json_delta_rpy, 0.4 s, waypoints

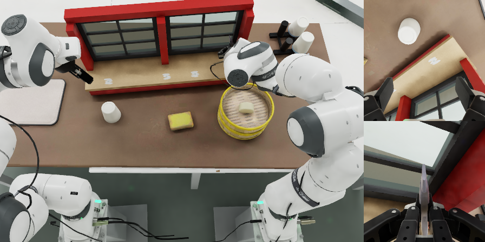R 647 -234 156, 86 -8 -51, 10 -95 31, 11. L 407 349 276, 20 -15 -97, 59 81 0, 88. Camera -175 -22 1135, 42 1 -91, 0 -100 -1

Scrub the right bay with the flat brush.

{"right": {"position": {"x": -5.5, "y": 46.7, "z": -8.1}, "rotation": {"roll": 0.2, "pitch": 1.4, "yaw": -0.4}, "grip": 0.00}, "left": {"rotation": {"roll": 0.0, "pitch": -0.1, "yaw": 0.0}}}
